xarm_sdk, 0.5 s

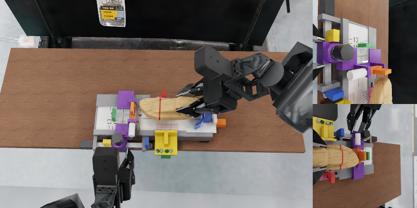R 478 -73 231, -1 71 -70, 100 1 0, 30. L 377 78 129, 82 2 -57, 3 -100 1, 36. Camera 144 -27 936, 42 2 -91, 5 -100 0
right.set_servo_cartesian([478.4, -73.1, 230.6, -179.7, -45.2, 90.7])
right.set_gripper_position(239)
left.set_servo_cartesian([377.3, 77.9, 128.7, 178.8, -55.2, 2.5])
left.set_gripper_position(288)

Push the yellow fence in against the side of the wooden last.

right.set_servo_cartesian([476.2, -72.4, 190.8, -178.4, -44.6, 90.5])
right.set_gripper_position(0)
left.set_servo_cartesian([360.6, 75.6, 151.1, 178.8, -55.2, 2.5])
left.set_gripper_position(373)
